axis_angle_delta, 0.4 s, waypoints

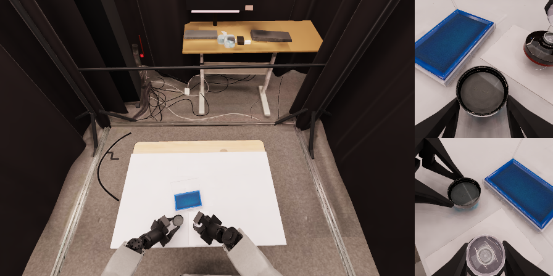R 364 113 76, 38 66 -64, 86 -50 0, 33. L 371 227 32, 57 -62 -53, -73 -68 0, 49. Base. Camera 161 60 1037, 57 2 -82, 2 -100 -1

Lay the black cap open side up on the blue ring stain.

right position: -0.2 -0.2 -1.3; rotation: -0.93 -0.16 0.32 0.3; gripper: 0.0
left position: 0.0 0.0 -1.0; rotation: -0.67 -0.73 0.15 0.1; gripper: 4.5
base: 0.0 0.0 0.0
